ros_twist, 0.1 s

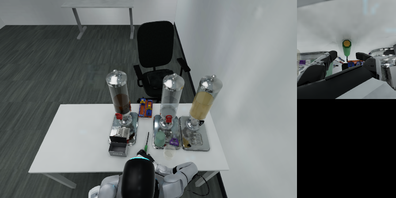R 262 2 32, 75 -8 -66, 14 99 4, 42, tips 11 104 171, 8 166 178, -1 112 104, -22 117 102, -41 127 102. L 27 246 -66, 22 -44 -87, 87 49 -2, 30, tips 13 110 163, 20 162 176, 17 112 102, 38 117 97, 57 126 93. Camera -128 -36 1108, 65 2 -76, 4 -100 0

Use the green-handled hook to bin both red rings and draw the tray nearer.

right_twist: {linear: {x: 0.011, y: -0.004, z: 0.003}, angular: {x: -0.02, y: -0.03, z: -0.01}}
right_gripper: {position: 0.040}
right_thumb: {thumb_x: 0.000, thumb_y: 0.000, thumb_z: 0.000}
right_index: {index_x: 0.000, index_y: 0.000, index_z: 0.000}
right_middle: {middle_x: 0.000, middle_y: 0.000, middle_z: 0.000}
right_ring: {ring_x: 0.000, ring_y: 0.000, ring_z: 0.000}
right_little: {little_x: 0.000, little_y: 0.000, little_z: 0.000}
left_twist: {linear: {x: 0.000, y: 0.000, z: 0.000}, angular: {x: 0.00, y: 0.00, z: 0.00}}
left_gripper: {position: 0.036}
left_thumb: {thumb_x: 0.000, thumb_y: 0.000, thumb_z: 0.000}
left_index: {index_x: 0.000, index_y: 0.000, index_z: 0.000}
left_middle: {middle_x: 0.000, middle_y: 0.000, middle_z: 0.000}
left_ring: {ring_x: 0.000, ring_y: 0.000, ring_z: 0.000}
left_little: {little_x: 0.000, little_y: 0.000, little_z: 0.000}
